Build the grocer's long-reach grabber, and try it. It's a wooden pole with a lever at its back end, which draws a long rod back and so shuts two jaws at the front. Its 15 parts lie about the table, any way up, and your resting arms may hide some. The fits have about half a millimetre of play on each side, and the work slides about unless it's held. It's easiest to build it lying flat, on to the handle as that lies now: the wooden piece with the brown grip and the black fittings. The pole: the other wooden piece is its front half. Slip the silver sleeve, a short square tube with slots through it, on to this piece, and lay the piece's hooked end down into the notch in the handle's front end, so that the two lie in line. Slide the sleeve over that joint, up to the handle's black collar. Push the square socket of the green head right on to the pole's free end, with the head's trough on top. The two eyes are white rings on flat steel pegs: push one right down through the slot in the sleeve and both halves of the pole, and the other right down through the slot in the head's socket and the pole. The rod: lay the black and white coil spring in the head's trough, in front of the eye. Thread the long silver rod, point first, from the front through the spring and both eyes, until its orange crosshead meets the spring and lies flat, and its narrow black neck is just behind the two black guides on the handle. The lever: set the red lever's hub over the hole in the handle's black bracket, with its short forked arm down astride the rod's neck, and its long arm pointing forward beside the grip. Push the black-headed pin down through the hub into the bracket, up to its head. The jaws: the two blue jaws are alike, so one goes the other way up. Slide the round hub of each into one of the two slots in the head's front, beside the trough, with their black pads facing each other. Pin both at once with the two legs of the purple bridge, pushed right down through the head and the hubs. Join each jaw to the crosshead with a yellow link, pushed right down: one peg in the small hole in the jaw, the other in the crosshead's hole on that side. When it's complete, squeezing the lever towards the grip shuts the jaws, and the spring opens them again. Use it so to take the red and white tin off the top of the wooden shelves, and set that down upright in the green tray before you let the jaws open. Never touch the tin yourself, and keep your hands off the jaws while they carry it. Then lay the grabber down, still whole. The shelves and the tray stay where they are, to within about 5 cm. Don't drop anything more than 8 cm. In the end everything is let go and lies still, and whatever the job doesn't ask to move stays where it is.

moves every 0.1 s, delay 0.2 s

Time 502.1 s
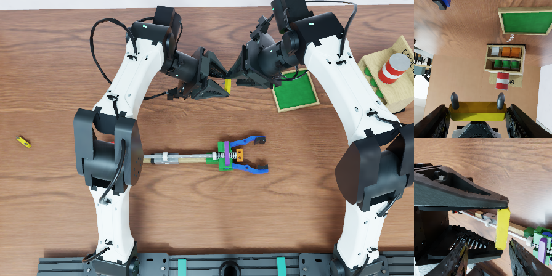C571 R508678345431572503572569490033 L508683344584553487508511599041

R494524496493500497500
R494524496493500497500
R494524496493500497500
R494524495493500497500
R494524495493500497500
R495520496494500497500
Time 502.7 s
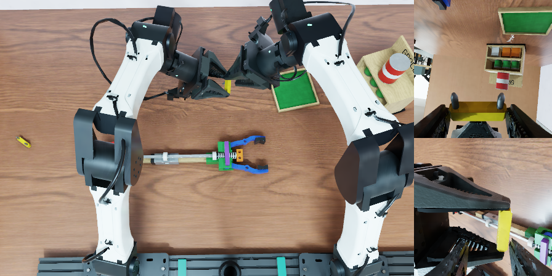C571 R508679345431572502572569489033 L508683344584553487508511599041

R496515498495500498500
R496514498496500498500
R496514498496500498500
R496513498496500498500
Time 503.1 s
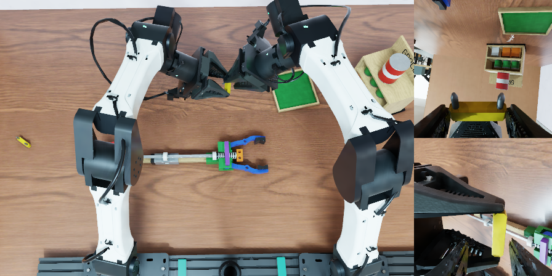C571 R507681344431573501572568488033 L508683344584553487508511599041

R496513498496500498500
R496513498496500498500
R496513498496500498500
R497513498496499498500
R497511498497499498500
R499505499
hold
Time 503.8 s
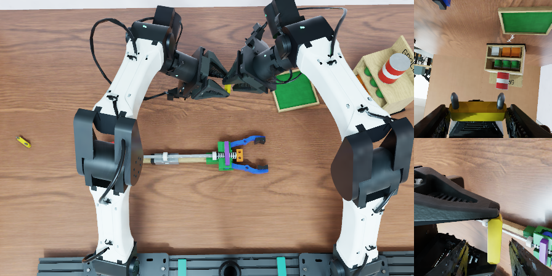C571 R507684344432573498573567486033 L508683344584553487508511599041

hold
hold
R499501499
hold
hold
